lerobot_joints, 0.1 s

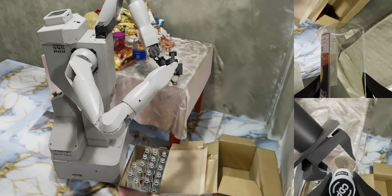R joints -63 -55 48 111 -44 -43 59, 534 -70 917, 8 81 -58, 99 -2 11, 29. L joints -27 176 29 -124 -46 4 19, 544 -28 844, 68 -32 -66, 69 59 43, 54. Camera 525 -1473 1678, -9 82 -56, 99 11 0
{"right_j1.pos": -62.8, "right_j2.pos": -54.7, "right_j3.pos": 47.8, "right_j4.pos": 111.3, "right_j5.pos": -43.7, "right_j6.pos": -43.0, "right_j7.pos": 58.7, "right_grip.pos": 33, "left_j1.pos": -26.5, "left_j2.pos": 175.8, "left_j3.pos": 28.7, "left_j4.pos": -124.4, "left_j5.pos": -46.4, "left_j6.pos": 4.5, "left_j7.pos": 18.9, "left_grip.pos": 60}

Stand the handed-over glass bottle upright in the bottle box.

{"right_j1.pos": -63.8, "right_j2.pos": -54.4, "right_j3.pos": 47.4, "right_j4.pos": 111.1, "right_j5.pos": -43.9, "right_j6.pos": -43.8, "right_j7.pos": 59.7, "right_grip.pos": 0, "left_j1.pos": -27.6, "left_j2.pos": 176.3, "left_j3.pos": 28.5, "left_j4.pos": -124.4, "left_j5.pos": -46.3, "left_j6.pos": 5.1, "left_j7.pos": 19.5, "left_grip.pos": 100}
